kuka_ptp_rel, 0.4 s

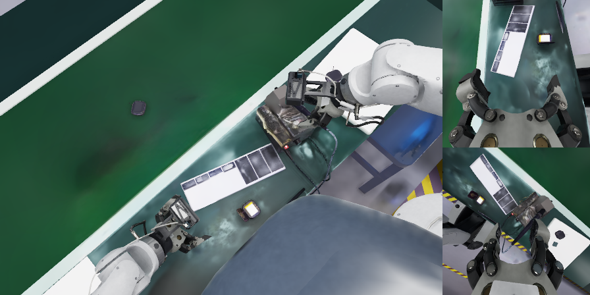R joints -38 24 34 -125 0 -20 42, 323 -374 250, 39 31 -87, 61 -79 0, 63. L joints 27 -51 4 -94 54 -22 -4, 345 -27 85, 7 -82 -57, -99 1 -15, 121. Camera 189 18 1017, 25 -23 -94, -68 -73 0

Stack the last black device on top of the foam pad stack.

R: PTP_REL {A1 -2.36, A2 -4.56, A3 -2.71, A4 -3.11, A5 -9.16, A6 -1.61, A7 -4.05}
R: GRIP(64.5)
L: PTP_REL {A1 0.32, A2 -1.24, A3 0.22, A4 0.72, A5 0.25, A6 0.53, A7 -0.15}
L: GRIP(120.4)
